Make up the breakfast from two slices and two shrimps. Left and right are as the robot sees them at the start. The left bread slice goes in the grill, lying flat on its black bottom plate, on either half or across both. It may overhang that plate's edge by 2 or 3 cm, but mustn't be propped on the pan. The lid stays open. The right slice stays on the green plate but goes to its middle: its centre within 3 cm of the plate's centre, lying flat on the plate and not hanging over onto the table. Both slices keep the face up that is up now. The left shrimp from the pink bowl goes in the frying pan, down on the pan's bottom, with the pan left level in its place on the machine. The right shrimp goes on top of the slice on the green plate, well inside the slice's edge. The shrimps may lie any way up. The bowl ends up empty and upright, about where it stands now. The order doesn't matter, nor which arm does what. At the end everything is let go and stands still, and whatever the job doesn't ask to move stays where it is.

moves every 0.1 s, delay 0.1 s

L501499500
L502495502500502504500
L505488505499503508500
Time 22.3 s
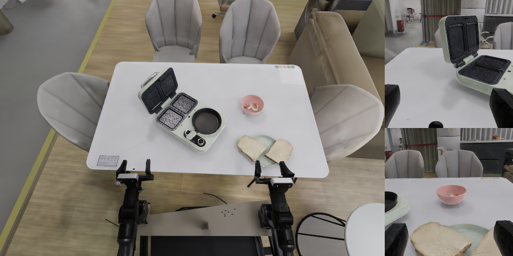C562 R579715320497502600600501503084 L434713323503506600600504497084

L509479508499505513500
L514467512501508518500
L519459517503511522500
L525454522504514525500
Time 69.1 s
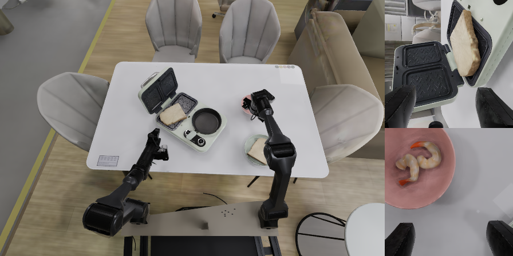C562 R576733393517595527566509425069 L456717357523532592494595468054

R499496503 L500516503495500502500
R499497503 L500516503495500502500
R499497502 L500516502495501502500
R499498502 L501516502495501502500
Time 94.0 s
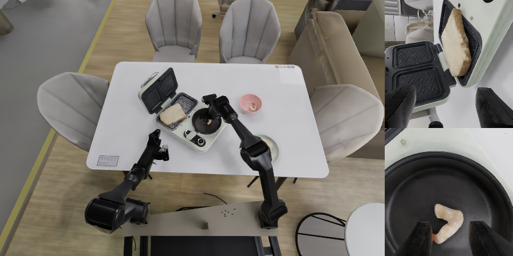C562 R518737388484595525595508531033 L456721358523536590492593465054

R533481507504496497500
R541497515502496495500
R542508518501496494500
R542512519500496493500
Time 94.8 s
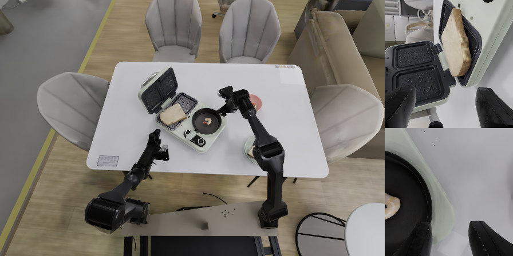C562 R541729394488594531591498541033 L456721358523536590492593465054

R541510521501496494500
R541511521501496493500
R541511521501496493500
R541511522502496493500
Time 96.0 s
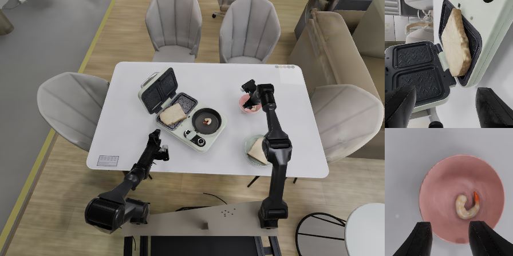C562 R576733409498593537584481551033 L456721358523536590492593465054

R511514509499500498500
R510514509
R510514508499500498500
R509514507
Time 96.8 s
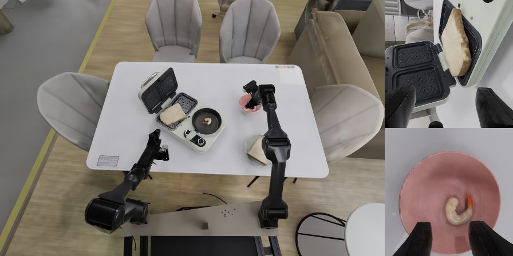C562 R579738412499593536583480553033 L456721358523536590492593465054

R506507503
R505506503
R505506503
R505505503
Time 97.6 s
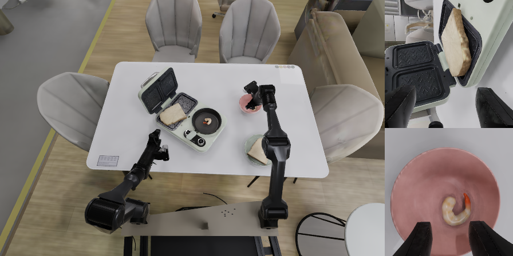C562 R581740413500593536583480552033 L456721358523536590492593465054

R501501502
R501501502
R501501502
R501501502
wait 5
R500507502500500497495
R500513504499500496495
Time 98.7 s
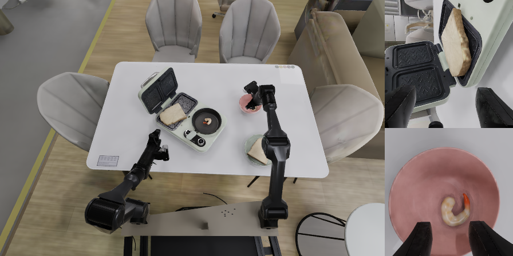C562 R581740413501593536583479552033 L456721358523536590492593465054

R499513504499500496500
R498513504499500497500
R496510503500500497500
R495508504
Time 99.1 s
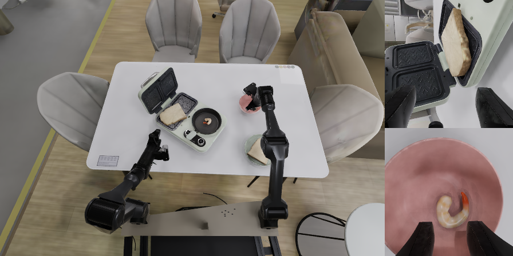C562 R583745413505594533582477553029 L456721358523536590492593465054

R495507504500501498500
R495507505
R496507505
R496506503
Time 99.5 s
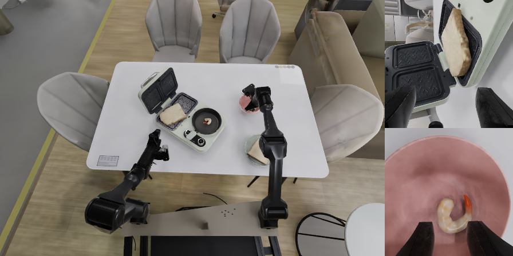C562 R583748414507594532582476552029 L456721358523536590492593465054

R496503502
R496500502
R496499502
R496499502
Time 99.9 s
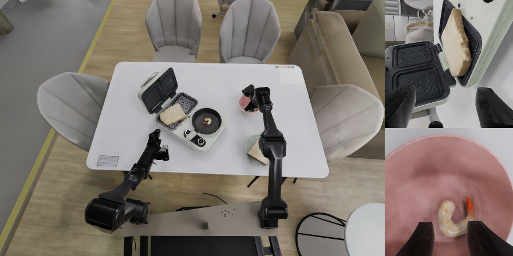C562 R583749414507595532582476552029 L456721358523536590492593465054

R496499502
R496499502
R497499502
R497499502
R498499502
R498499502
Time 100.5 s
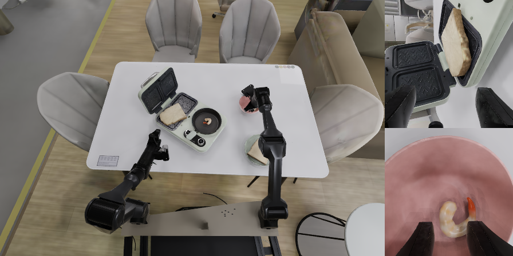C562 R582750414507595532582476552029 L456721358523536590492593465054

R498499502
R498499502
R498499502
R499499502
R499499502
R499498503
R499497503
R500497503
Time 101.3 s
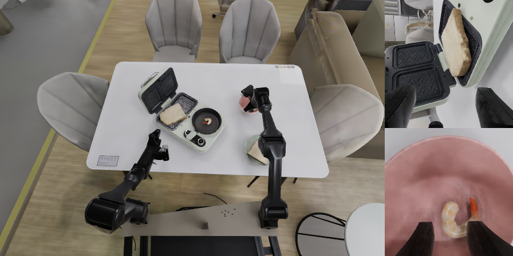C562 R582750414508595531582476553029 L456721358523536590492593465054

R498499505
R496501508
R497504509
R498508507
R500509506
R501509506
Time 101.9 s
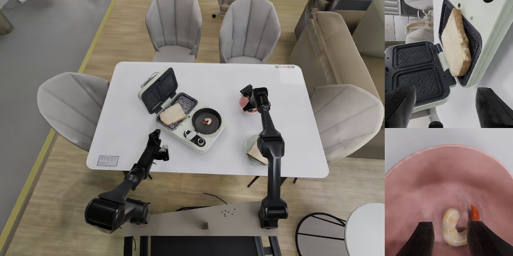C562 R581752415507594532582476552029 L456721358523536590492593465054

R501506505501500499495
R501504505501500499495
R501503504501500500490
R500503504501500500492
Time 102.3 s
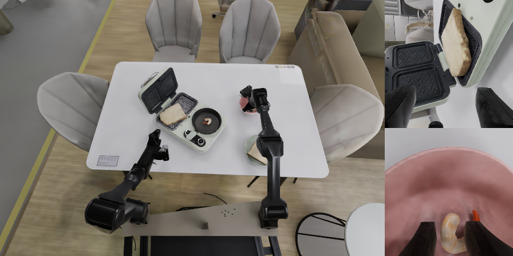C562 R582754416508594532581475552024 L456721358523536590492593465054

R500503503501500500490
R500502503501500500491
R501501503501500500492
R501501503501500500493
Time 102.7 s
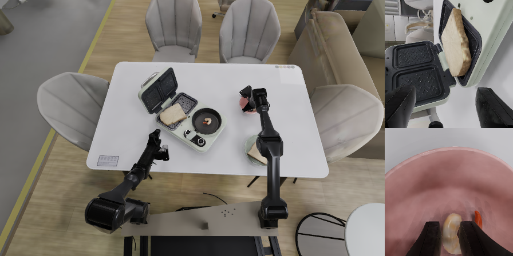C562 R581754416508594532581475552015 L456721358523536590492593465054

R501501503501500500495
R501501503501500500505
R500494501
R499486499502500500500
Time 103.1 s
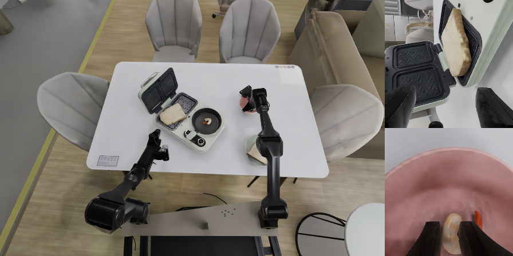C562 R581754417508594532581475552015 L456721358523536590492593465054

R497477499503499501500
R496469500505499501500
R495463500506499501500
R493463499506499501500
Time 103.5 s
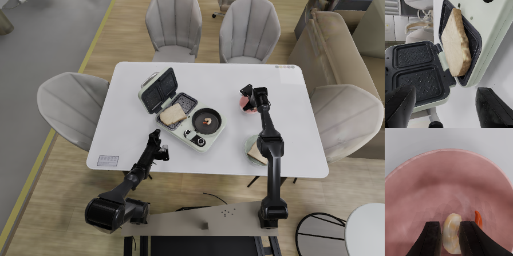C562 R581749416508594534581474552015 L456721358523536590492593465054

R494474499504499501500
R496484499
R498493499
R499496499
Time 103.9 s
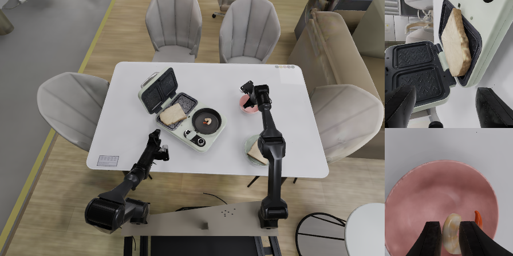C562 R580743416508592538581472552015 L456721358523536590492593465054

R499495500
R499494500
R498495500
R499495500
R499494500
R499494500
R499495500
R499495500
R499495500
R500484492
R500473485500499502500
R502472473498500502500
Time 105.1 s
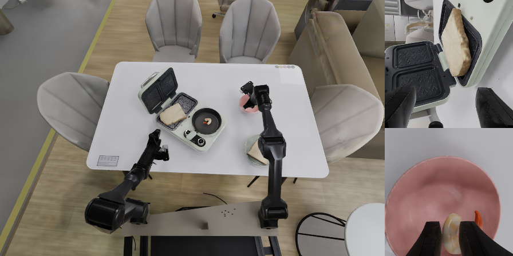C562 R580742415508593537581473552015 L456721358523536590492593465054

R502476465495501503500
R502485465494502503500
R503496463492503503500
R504505461490504503500
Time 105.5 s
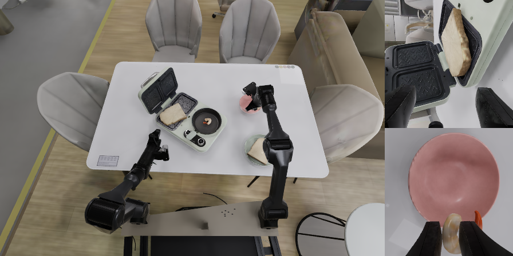C562 R580734404506594533581476553015 L456721358523536590492593465054

R505510457489505503500
R503509470492504502500
R503508470492504502500
R503509465491504502500
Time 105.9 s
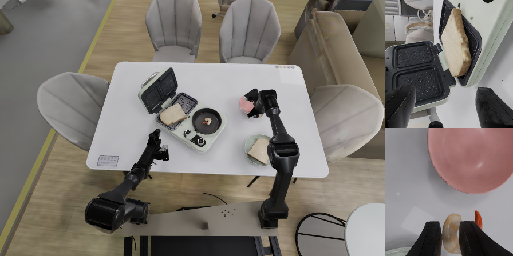C562 R581734392506597523584482552015 L456721358523536590492593465054

R504512458489505503500
R503510470492504502500
R503511469492504502500
R504512465491504502500
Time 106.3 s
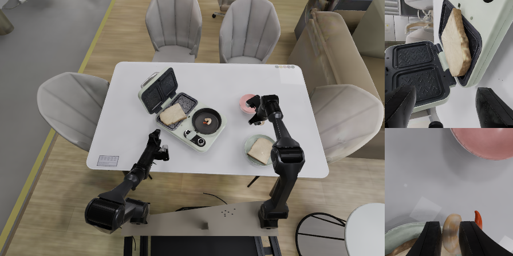C562 R581735380506599516586487550015 L456721358523536590492593465054

R504514457489504502500
R503512469491504502500
R503513468491504502500
R503515464490504502500
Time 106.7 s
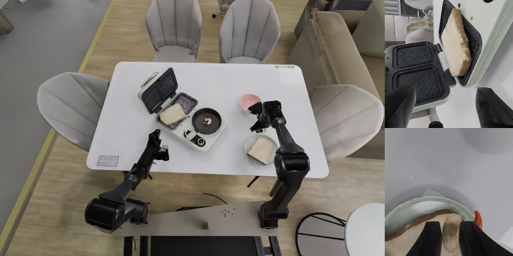C562 R582735369506599509587491548015 L456721358523536590492593465054

R504517457488504502500
R503526458485504502500
R503534460483504502500
R501533470484503502500
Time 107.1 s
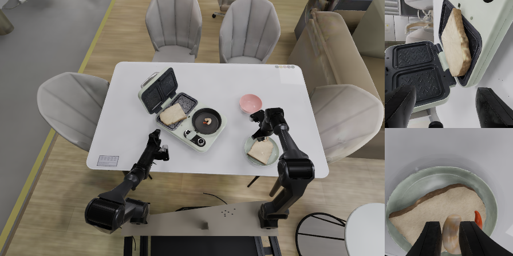C562 R583737356505600501589495546015 L456721358523536590492593465054

R501535476484503501500
R500537480484502501500
R500538483484502501500
R500537485484502501500
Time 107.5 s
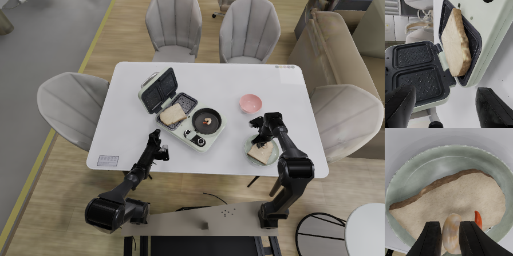C562 R584744351504600492589499545015 L456721358523536590492593465054

R499528488487502501500
R499521489489502501500
R499516489491501501514
R499515490491501501512
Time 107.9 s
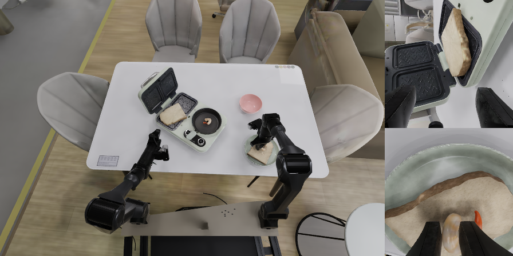C562 R584748350504599488590501544017 L456721358523536590492593465054

R499515489491501501507
R499515489491501501500
R499515490491501501500
R499515490491501501500
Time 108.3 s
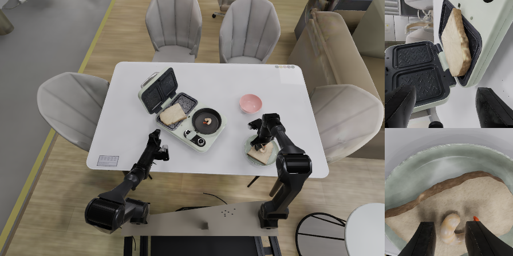C562 R584748350504599488590501544026 L456721358523536590492593465054

R499500492496501501500
R500485495501501502500
R504469495507501502524
R509460494510502503524
R517455489512502503514
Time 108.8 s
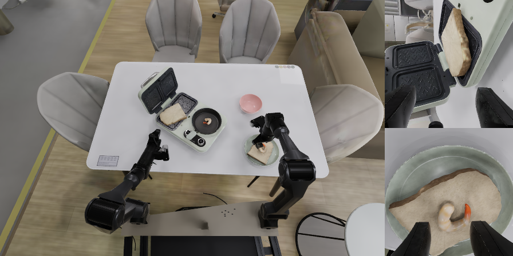C562 R585739351504600499590496544042 L456721358523536590492593465054

R523452485513503503500
R516472486506502502500
R507494491
R500512496493500502500
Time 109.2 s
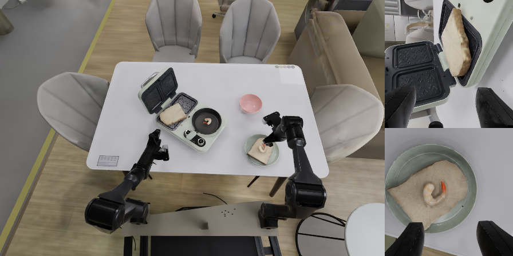C562 R591721348505598519591488540049 L456721358523536590492593465054

R498517498491500503500
R499517498492500503500
R499515499492500502500
R499511500494500502500
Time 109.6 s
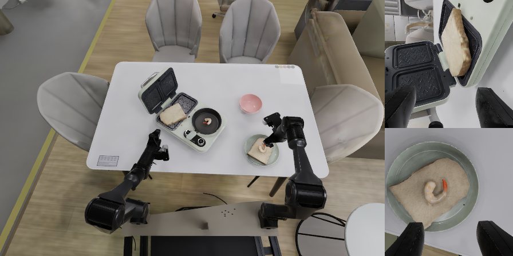C562 R591722347503598517591490540049 L456721358523536590492593465054

R499507500495500501500
R499507500496500501500
R499506500496500501500
R499506500496500501500
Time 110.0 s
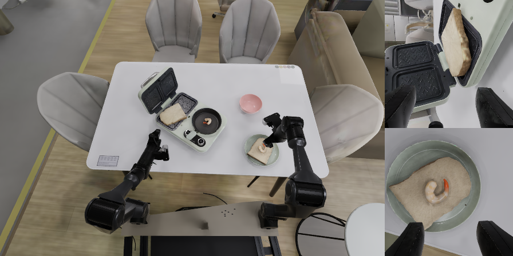C562 R591723347503599516591491540049 L456721358523536590492593465054

R500504499496500500500
R500502499
hold
hold
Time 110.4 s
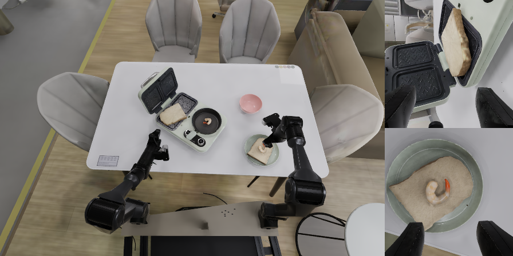C562 R591724347502599514591492540049 L456721358523536590492593465054

hold
hold
hold
hold
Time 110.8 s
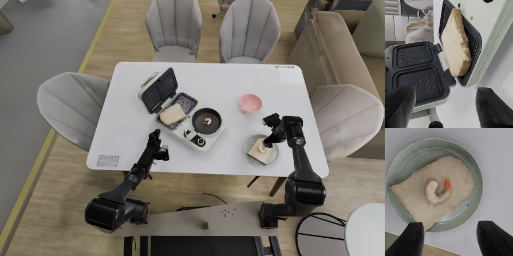C562 R591724347502599514591492540049 L456721358523536590492593465054

hold
hold
hold
hold
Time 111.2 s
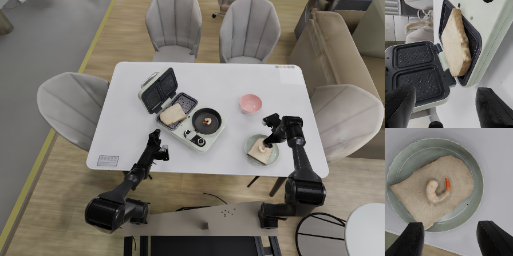C562 R591725347502599514591492540049 L456721358523536590492593465054

hold
hold
hold
hold
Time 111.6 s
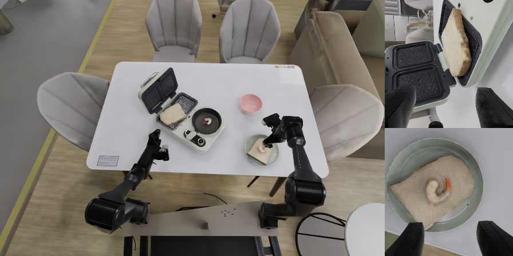C562 R591725347502599514591492540049 L456721358523536590492593465054

done
